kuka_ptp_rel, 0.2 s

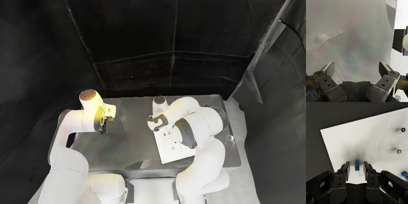R joints 5 18 14 -140 -10 157 -14, 451 -77 39, 0 0 -100, -4 -100 0, 28. L joints 0 -41 -1 -153 1 112 45, 331 248 311, 1 2 -100, -100 3 -1, 85. Camera -85 -27 1222, 52 -1 -85, -5 -100 -2

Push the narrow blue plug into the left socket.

R: PTP_REL {A1 0.00, A2 0.34, A3 -0.01, A4 0.17, A5 -0.05, A6 0.10, A7 0.04}
R: GRIP(24.9)
